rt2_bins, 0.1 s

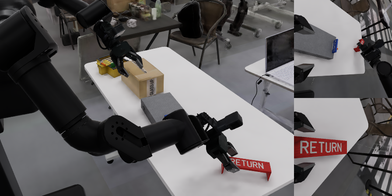R 586 -394 48, 58 -42 -70, -59 -81 0, 68. L 403 63 224, 34 -67 -66, -94 -24 -24, 67. Camera 39 -869 761, 34 75 -56, 91 -42 0

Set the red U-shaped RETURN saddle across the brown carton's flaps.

0 129 127 126 128 128 128 92 128 128 128 128 128 128 92
